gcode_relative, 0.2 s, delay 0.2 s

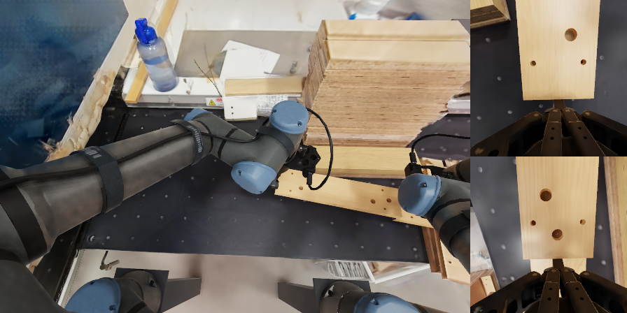R 289 -486 105, 1 4 -100, 99 -17 1, 0. L 356 -98 103, -1 -4 -100, -99 17 0, 0. Camera 78 4 742, 48 4 -87, 5 -100 -1

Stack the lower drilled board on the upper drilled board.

T1 G91 G1 X-1.9 Y-11.2 Z0.9 A0.0 B0.0 C0.0 S0.0
T2 G91 G1 X-1.2 Y-11.5 Z0.6
